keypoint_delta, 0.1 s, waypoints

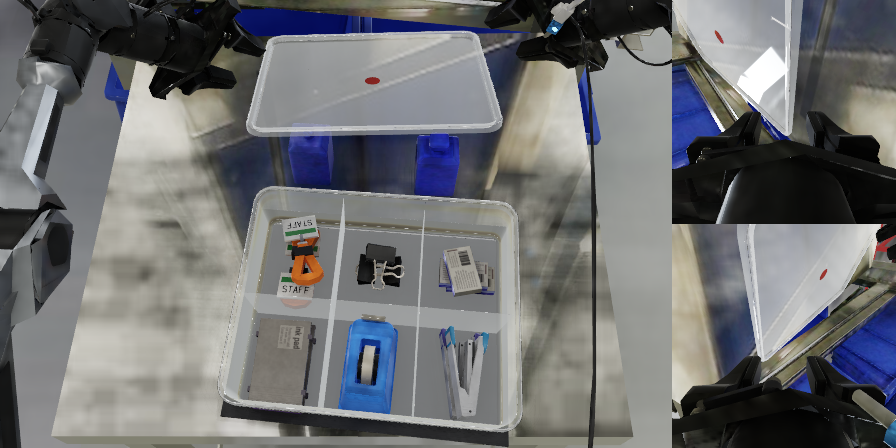R 179 588 579, -57 68 46, -69 -70 19, 45. L -155 624 584, 58 73 36, -71 67 -22, 45. Camera 705, -5 87 49, 100 5 0

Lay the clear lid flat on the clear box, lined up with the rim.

R494538508506512479499509490 L511522497498502499504495501
